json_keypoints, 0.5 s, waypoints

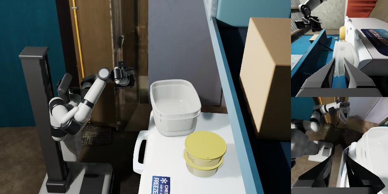R 384 -43 269, -5 65 -76, 99 15 6, 35. L 401 206 144, 30 -96 1, 1 0 -100, 24. Base. Camera 569 -1596 1264, -4 82 -56, 100 5 0
{"right": {"points": [390.4, -120.5, 360.6, 356.8, -46.9, 267.8, 411.5, -38.8, 271.0]}, "left": {"points": [365.6, 321.1, 142.9, 401.2, 206.3, 121.4, 400.9, 206.5, 165.8]}, "base": [0.0, 0.0, 0.000]}

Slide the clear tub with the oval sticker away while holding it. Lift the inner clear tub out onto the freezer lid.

{"right": {"points": [390.5, -120.4, 360.6, 356.3, -46.9, 267.8, 411.9, -38.5, 271.0]}, "left": {"points": [365.6, 321.0, 143.0, 401.2, 206.3, 121.5, 400.9, 206.5, 166.1]}, "base": [25.1, 2.5, 0.003]}
